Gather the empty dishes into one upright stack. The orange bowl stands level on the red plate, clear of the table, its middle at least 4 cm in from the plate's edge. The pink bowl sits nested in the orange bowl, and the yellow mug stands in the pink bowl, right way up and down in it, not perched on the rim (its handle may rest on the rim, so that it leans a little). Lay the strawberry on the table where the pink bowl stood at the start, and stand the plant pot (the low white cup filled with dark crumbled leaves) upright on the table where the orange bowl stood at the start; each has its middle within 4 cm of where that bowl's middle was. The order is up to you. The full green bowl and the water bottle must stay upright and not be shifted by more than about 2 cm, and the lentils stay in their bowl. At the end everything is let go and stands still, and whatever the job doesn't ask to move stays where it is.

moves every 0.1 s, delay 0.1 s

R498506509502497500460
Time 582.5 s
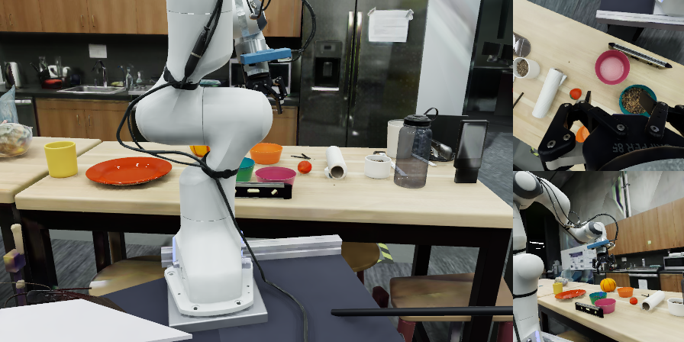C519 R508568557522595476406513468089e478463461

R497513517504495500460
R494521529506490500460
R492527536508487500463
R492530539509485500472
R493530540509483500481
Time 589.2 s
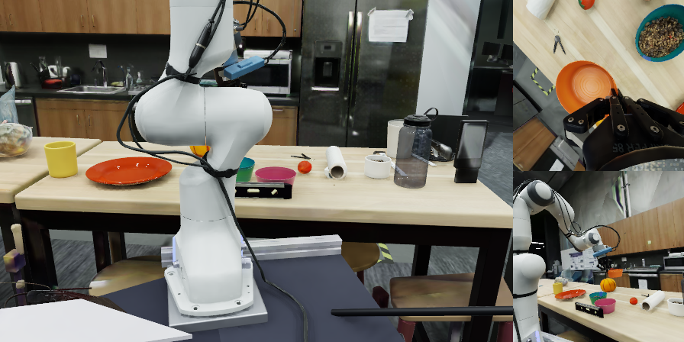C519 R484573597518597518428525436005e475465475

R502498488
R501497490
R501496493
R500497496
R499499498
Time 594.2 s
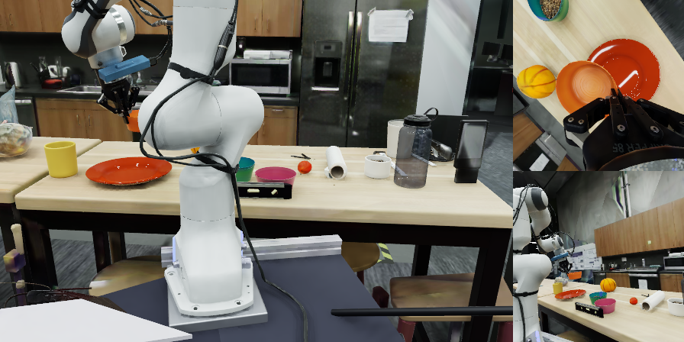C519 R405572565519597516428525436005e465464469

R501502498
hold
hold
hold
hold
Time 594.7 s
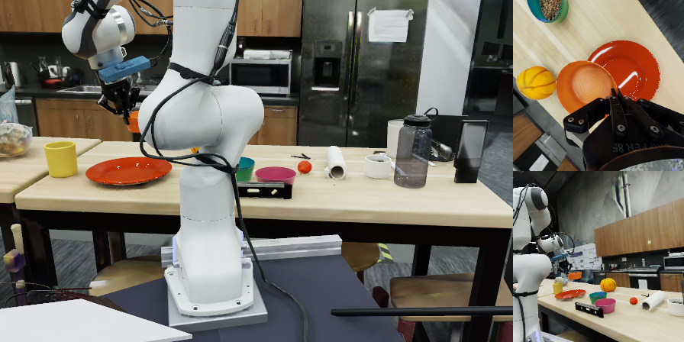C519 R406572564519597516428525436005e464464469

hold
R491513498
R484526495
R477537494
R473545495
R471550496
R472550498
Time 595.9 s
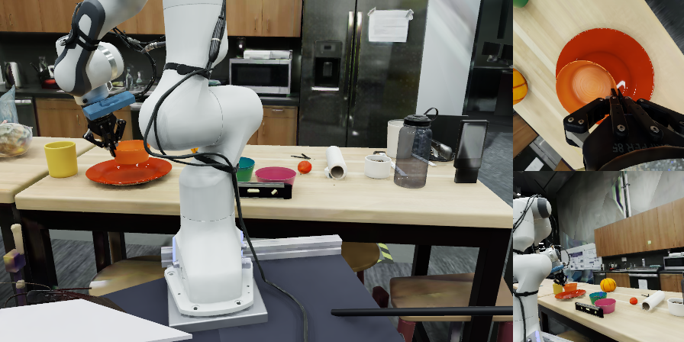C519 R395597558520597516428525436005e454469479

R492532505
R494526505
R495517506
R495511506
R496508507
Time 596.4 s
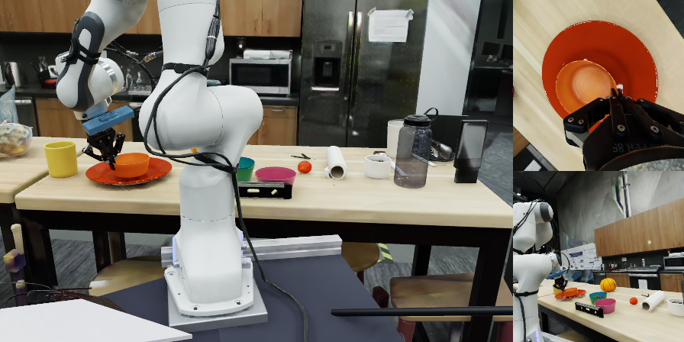C519 R394606558520597516428525435005e450472483

R496506507
R496506507
R496506507
R497506506500500501526
R497504506500500501526
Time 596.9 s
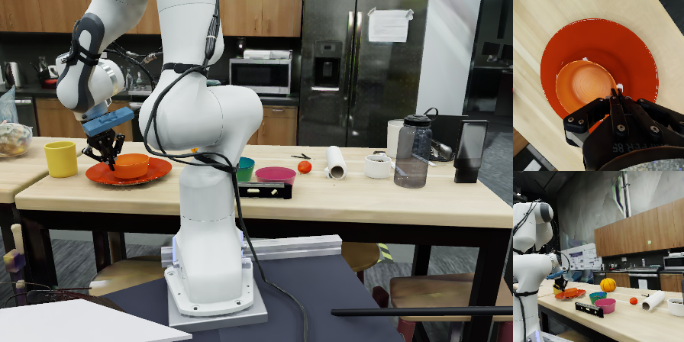C519 R393606558519597516428525435006e450472483

R496492503500500500524
R496480499500500500515
R501457493500500500516
R508436486499500499509
R520421479498500499507
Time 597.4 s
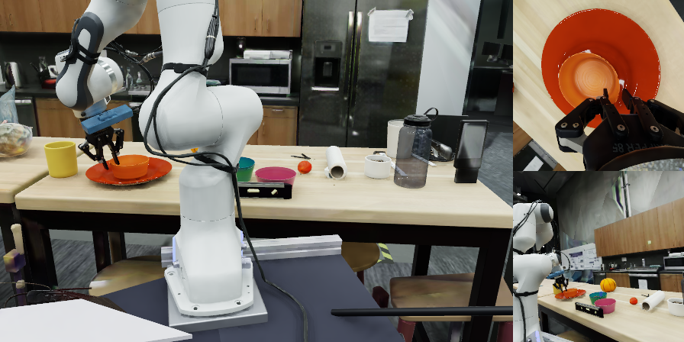C519 R392601561518597518427526437040e451471482

R520436478
R528437475497498500500
R538441472496498499500
R548438471496498499500
R543449473496498500500
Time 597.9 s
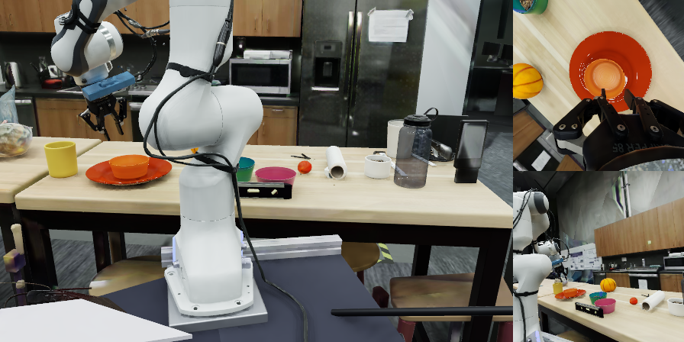C519 R399577559519596519427527437040e462465470

R535462475496498501500
R523480477496498501500
R515493480495498500500
R510499482495498500500
R508501484495498500500
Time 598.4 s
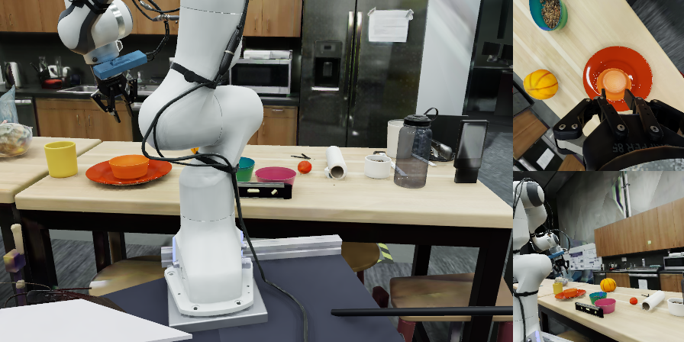C519 R406568557519596520427527438040e470463461

R507500485495498500500
R506499485496499500500
R506497488497499500500
R504497491
R502497494
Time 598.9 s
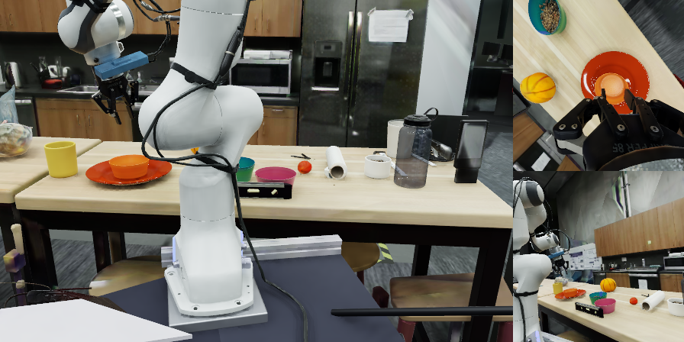C519 R407568553519597517428525436040e471463460

R501499497
hold
hold
R498501501
R498501502
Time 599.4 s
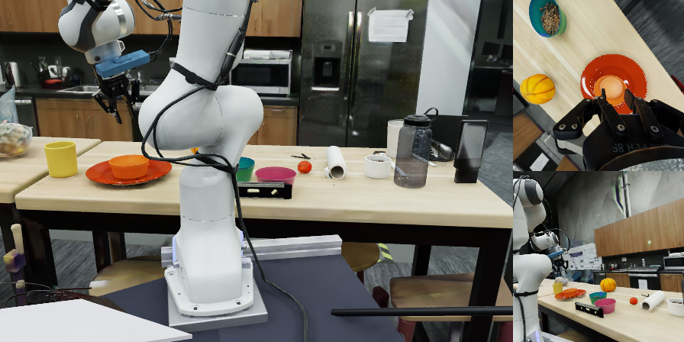C519 R408567552519597517428525435040e472463459

R499501502
R499501502
R499501502
R498501502
R498501502
R498501502
R499501502
R499500502
R498500502
R498499502
R498499502
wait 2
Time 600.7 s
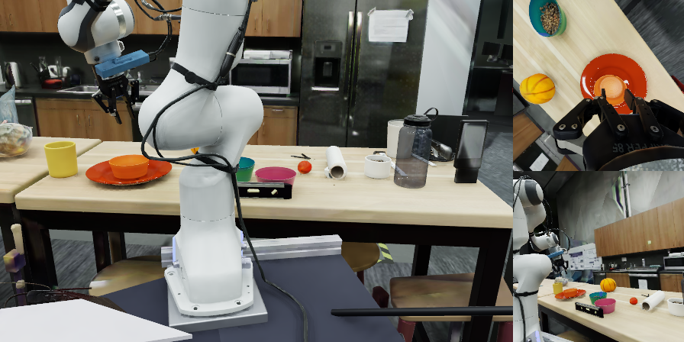C519 R408568553519597517428525435040e472463459

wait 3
R507502502500501500500e502500499
R527507509500504500500e505500496
R556515516500508500500e509499491
R590524520500513500500e513499484
R618532516501515500500e516499476
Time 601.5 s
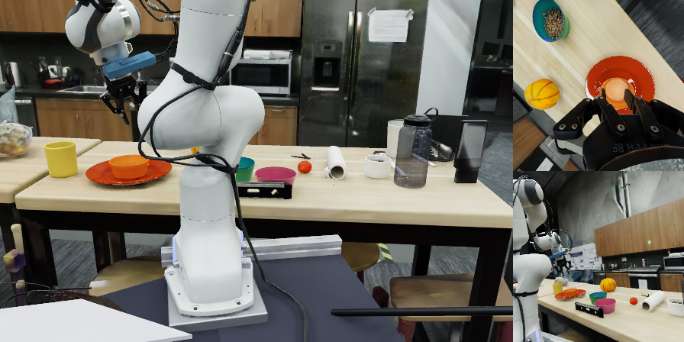C519 R419571557521597513422525442040e472463459

R637535505502517500500e516500466
R602524495503510501500e514500467
R603524481503511501500e511501461
R603526467503512501500e506502457
R614531455503515500500e500503453
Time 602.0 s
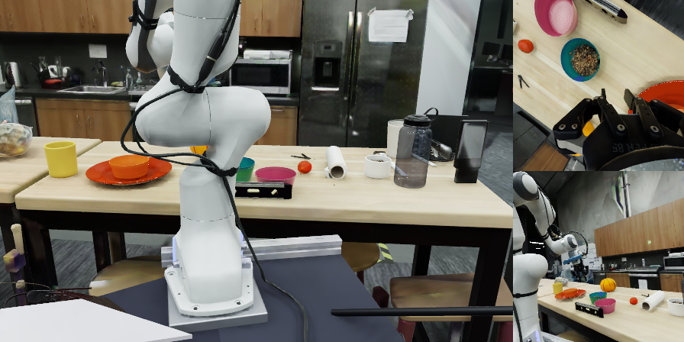C519 R458582559523597508412524459040e474463454

R611532445503515500500e494504453
R593529441503513500500e490505455
R568522446504510500500e488505459
R541514459504506500500e489505466
R520505474504501500500e492504472
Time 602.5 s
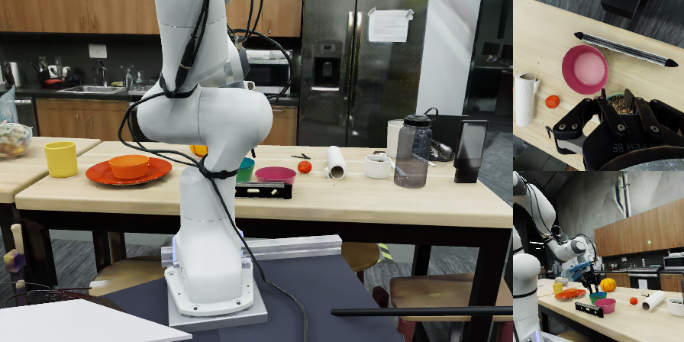C519 R497595541524597502405524481040e473463445

R507500486504498500500
R501497493503497499500
R500497495503496499500
R500498496503496499500
R500498496502496499500
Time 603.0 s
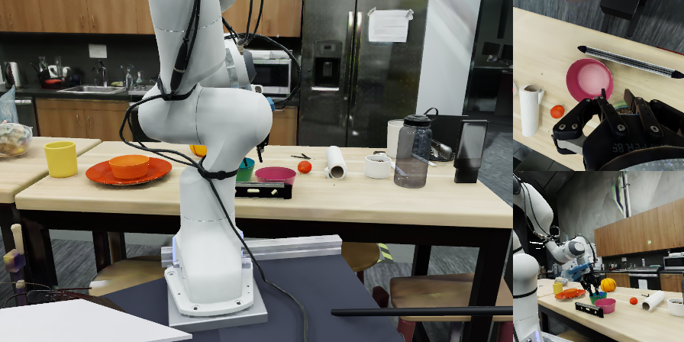C519 R498595538524597503405524482040e471464442

R501498496502497499500
R501498497
R501499498
hold
hold
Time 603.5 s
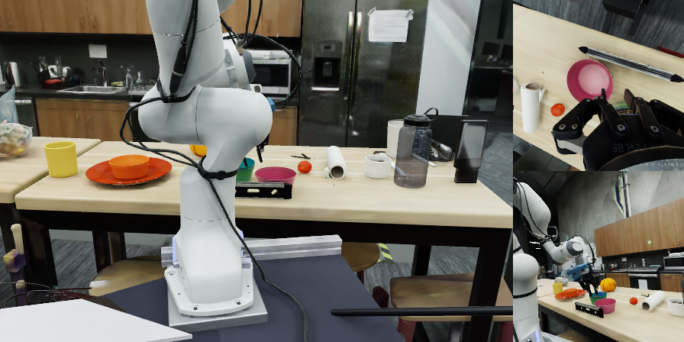C519 R498594537525597505405525480040e471464439

hold
hold
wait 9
R500500502
R500499502
hold
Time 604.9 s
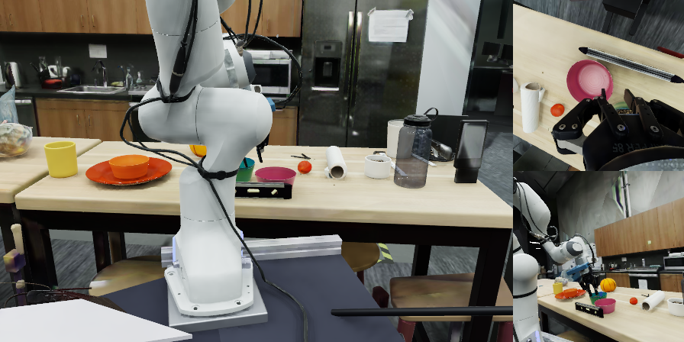C519 R498595537525597505405525480040e471464439

hold
hold
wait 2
R503514500
R506528501
R507535501
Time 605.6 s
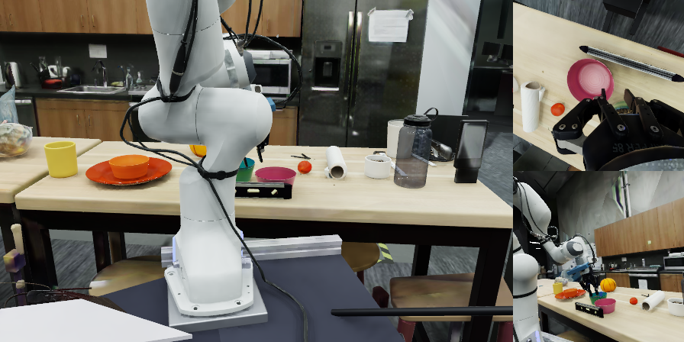C519 R499596538525597506406526480040e471464442

R506537499
R503529499
R501520500
R500510501
R500504502
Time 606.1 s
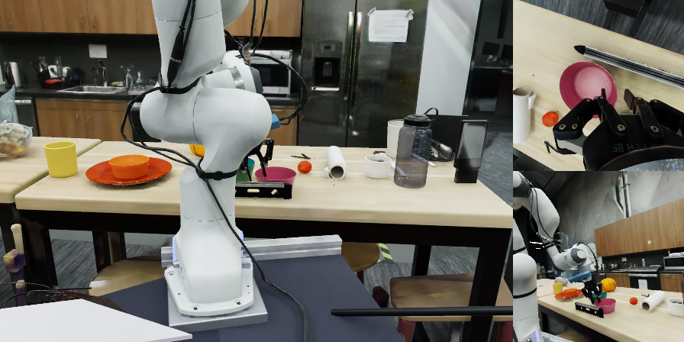C519 R501606537524597505405525479040e473463453

hold
hold
R500499501501501500461
R500499501501501500461
R500499500501501500463
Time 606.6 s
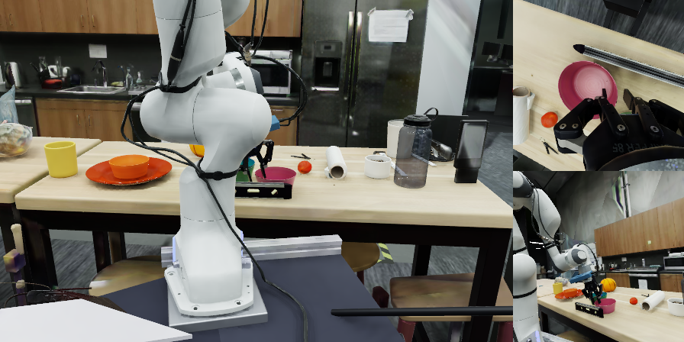C519 R501606538524597505405525479028e473463454

R500499500501501500472
R500499500501501500482
R500499499500500500491
R500489499
R500478499
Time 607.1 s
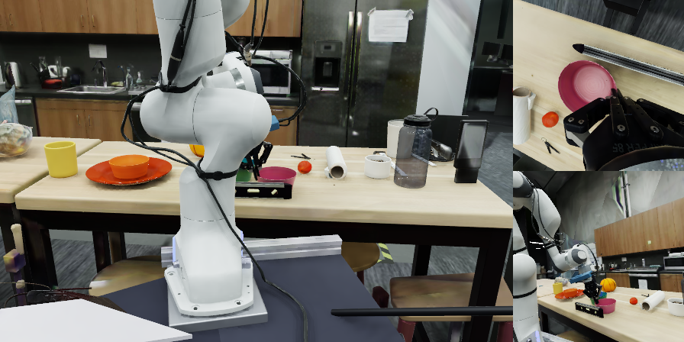C519 R501606538524597505405525480004e473463453

R495454500
R490433499
R487436498
R486448495e503511439
R488470491499498503496e506509459
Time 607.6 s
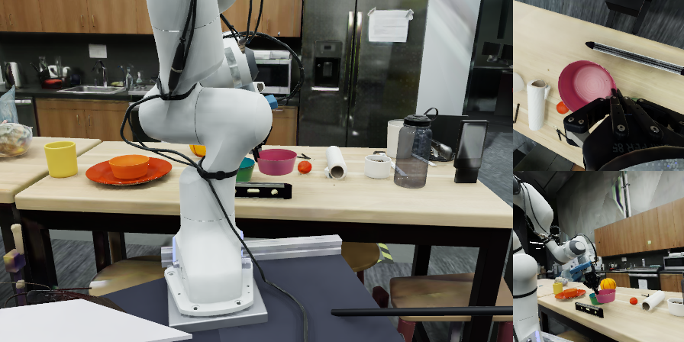C519 R501589541527596506406528482004e471464441

R490487490498498504496
R492496491498498504496
R492500491497498504496
R492500491497498504496
R492500492497498503496
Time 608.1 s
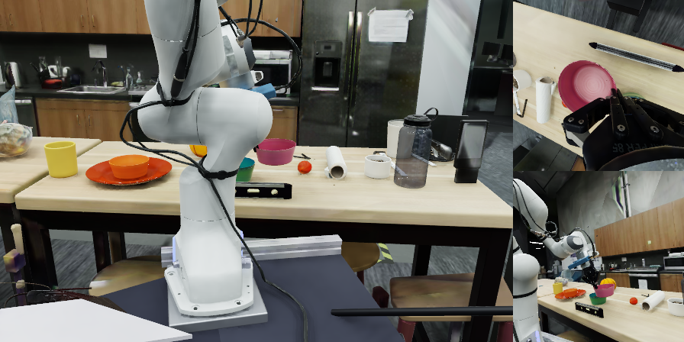C519 R500586540527596506406527482004e471465434

R493499493498498503496
R495498496
R497498497
R499499498
hold
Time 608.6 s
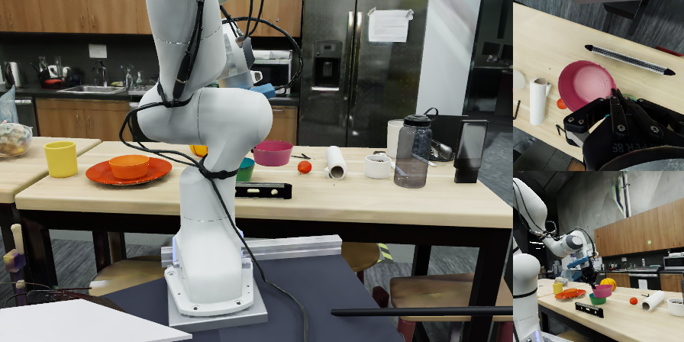C519 R498586539524597505405524480004e472466432

hold
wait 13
R497499505e501499505
R485493516500498500496e505497511
R465486531500495499496e511494521
R439478547500492499496e515492534
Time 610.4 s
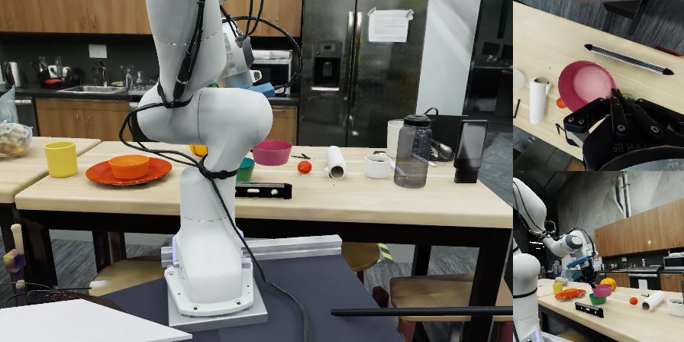C519 R495584541524597507406525478004e473465434

R412473556499491499496e515490548
R388470557498489499496e510490560
R368470552497488499496e501491568
R401481536497492499496e495494555
R394483526497492499496e486496556
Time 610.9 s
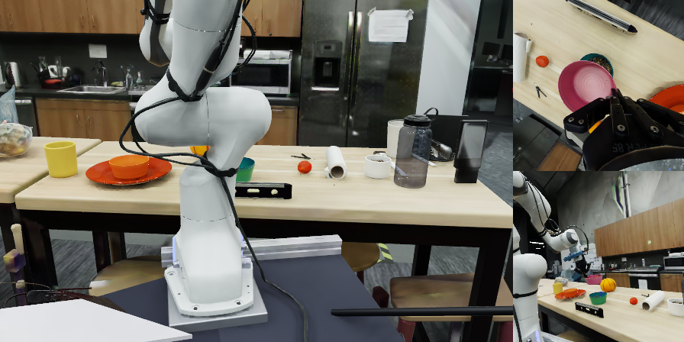C519 R457572559522597512411525463004e477463446

R387483515497492499496e479499553
R371481504497490499496e473501551
R370481494498491498496e468503547
R389486488498493498496e467504539
R423493490498496498496e472504529
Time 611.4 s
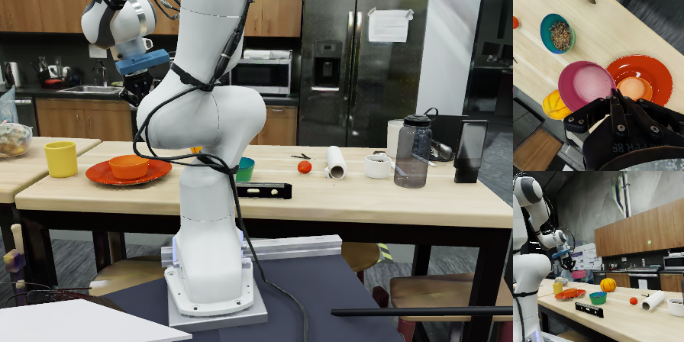C519 R414565559519597514417524450004e472463459

R459498497498499498496e480503520
R484500502
R495501503
R498501502
hold
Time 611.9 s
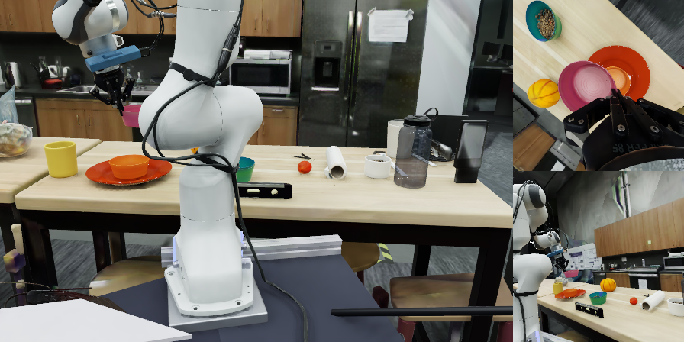C519 R404564558520597514418524448004e467463464

hold
R498501501
R498501500
hold
hold
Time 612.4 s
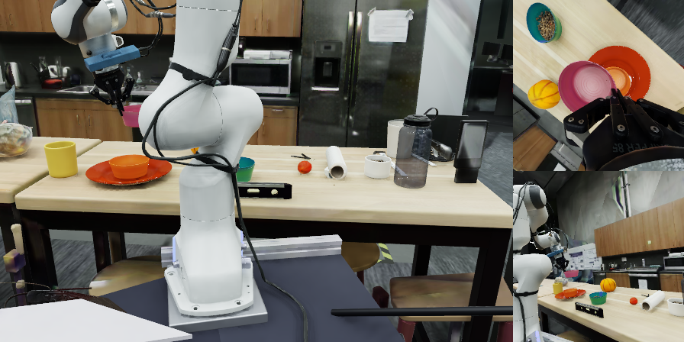C519 R404565558521597513417525449004e467464465

hold
hold
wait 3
R491510502
R480521503
R471530505
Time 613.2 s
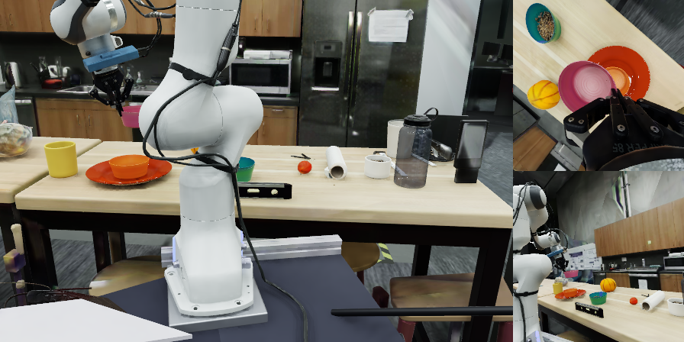C519 R402566558522597512417525449004e465464467

R468540508
R469546510
R473548511
R480548510
R486544509
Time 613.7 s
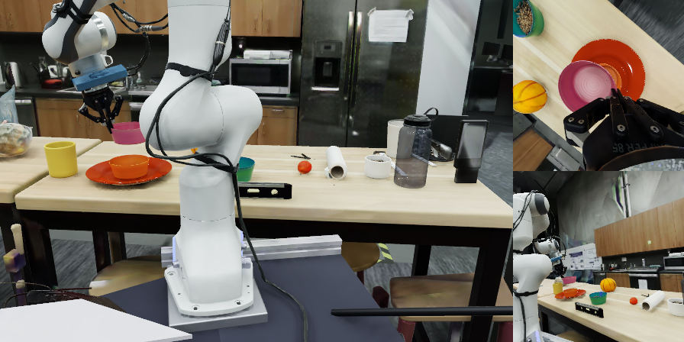C519 R394581558522597510417524450004e457467475

R491539508503498500496
R494532508503498500496
R495522507503498501496
R496518506503498501496
R497515506504498501496
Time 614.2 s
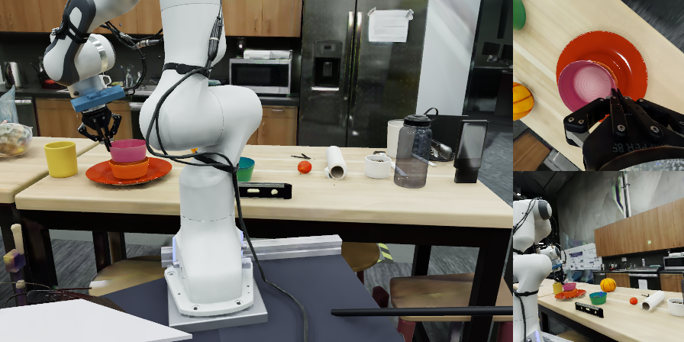C519 R392592559522597510417524450004e452470480

R499515506504498501496
R499515505503498501496
R500514504503498501496
R500513504503498501496
R501513504503498501496
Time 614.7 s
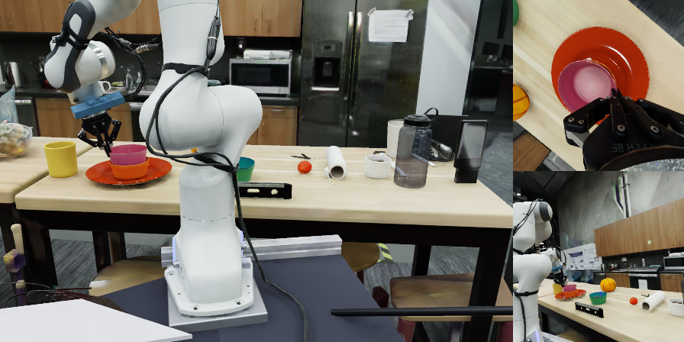C519 R391596560522597510417524450004e450471482

R501513504503498501496
R501510504503498501496
R501507503503498501496
R502505503503498501496
R502503504503498501496
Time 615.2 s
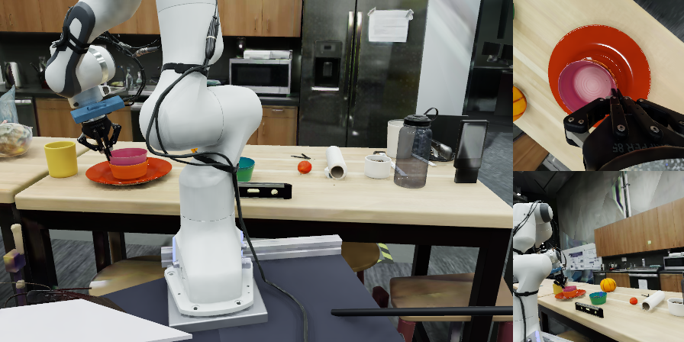C519 R391599560523597510417525450004e449472483

R501503504503498502521
R501503504503498502521
R502503502502498501519
R503502501501499501511
R502501500
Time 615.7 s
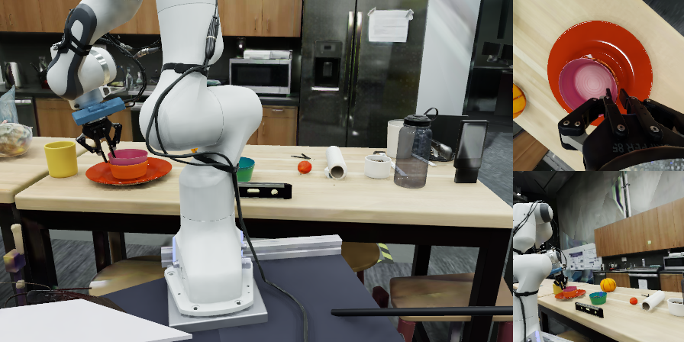C519 R391600561521597513418525449025e449472483

hold
R500498499
R500498498
R500497498
R500498498
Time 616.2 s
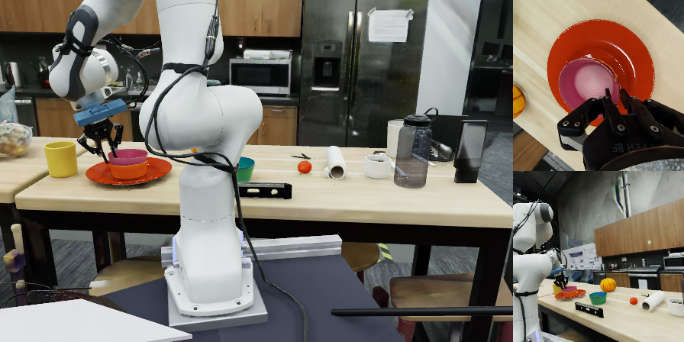C519 R391600561521597513418524449025e449472483

R501498499
R501499499
hold
hold
hold
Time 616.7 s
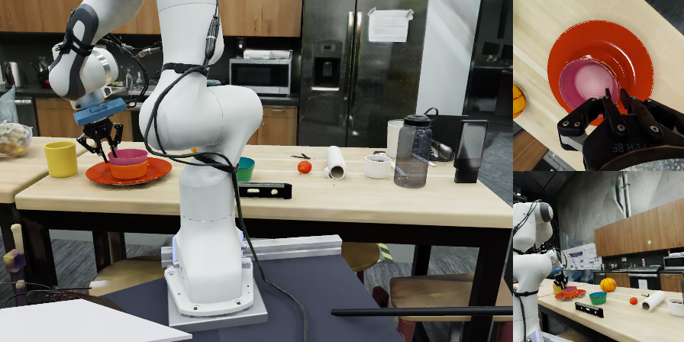C519 R391599561520597513418524449025e450471482

hold
R498489498
R495479497
R483460500498500502515
R472445502496500504515
R462450509493500507512
R457462515491500509500
R457478519490499510500
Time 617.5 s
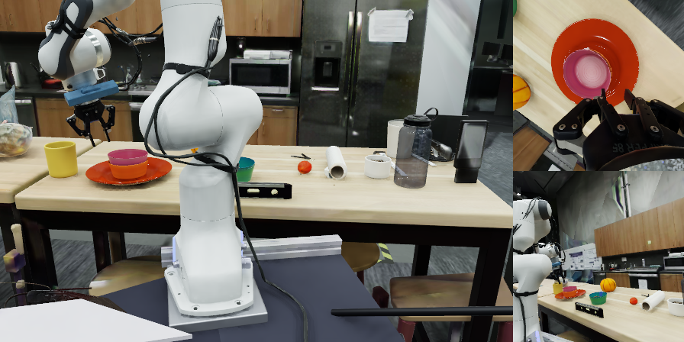C519 R382583562514598512416518449041e451470480

R458493523490499509500
R459503523490498508500
R462508522490498507500
R466509519491498506500
R470508516492498505500
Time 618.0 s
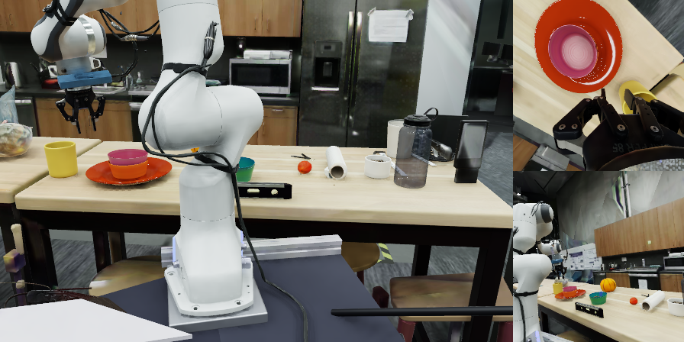C519 R372580569503600506414506449041e449473485

R476506511493498503500
R479506509494498503500
R481505507494498502500
R483506507494498502500
R483506507495498502500
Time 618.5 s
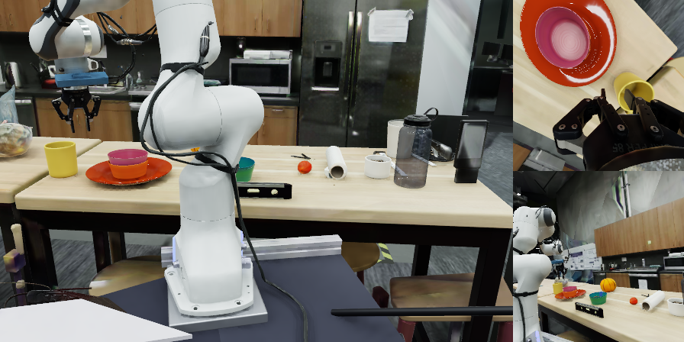C519 R366580573499600503414501449041e445476489

R483507507495498502500
R483507507495498502500
R486507505495498502500
R489506503495499501500
R491506502495499501500
